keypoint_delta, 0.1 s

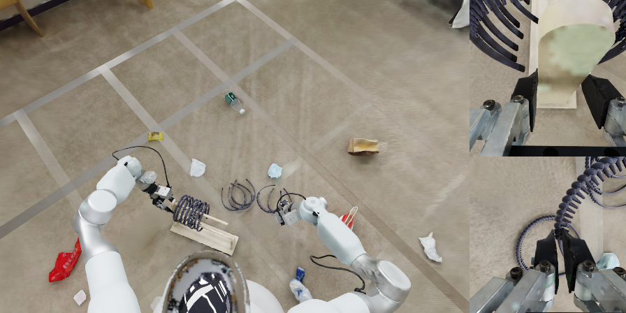R 230 1371 410, -31 92 26, -47 -38 79, 7. L -248 1347 407, 55 76 -35, -37 -16 -92, 38. Camera 1510, 2 89 45, 100 -2 0

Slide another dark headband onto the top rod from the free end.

R486490477474489509487493501 L500500500514506535486494466
